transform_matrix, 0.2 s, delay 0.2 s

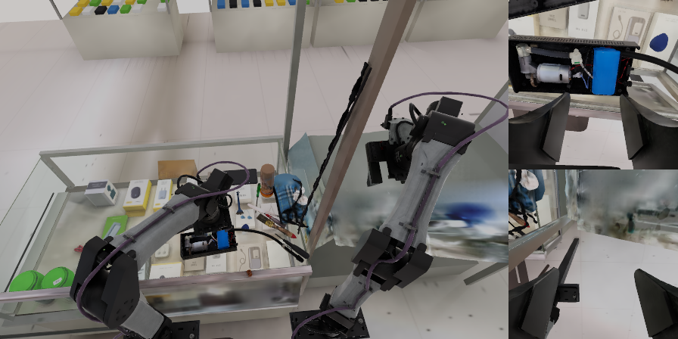R 273 -398 302, 47 2 -88, 2 -100 -1, 87. L 270 78 99, 33 3 -94, 15 -99 2, 58. Camera -118 -30 861, 63 -3 -77, -8 -100 -2
right matrix: 0.884 0.015 0.466 0.273 0.008 -1.000 0.017 -0.398 0.467 -0.012 -0.884 0.302; gripper: 0.087
left matrix: 0.932 0.146 0.333 0.270 0.144 -0.989 0.033 0.078 0.334 0.017 -0.942 0.099; gripper: 0.058

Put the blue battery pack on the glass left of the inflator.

right matrix: 0.885 0.015 0.466 0.273 0.008 -1.000 0.017 -0.398 0.466 -0.012 -0.884 0.302
left matrix: 0.926 0.180 0.332 0.270 0.171 -0.984 0.059 0.067 0.337 0.002 -0.942 0.079; gripper: 0.057
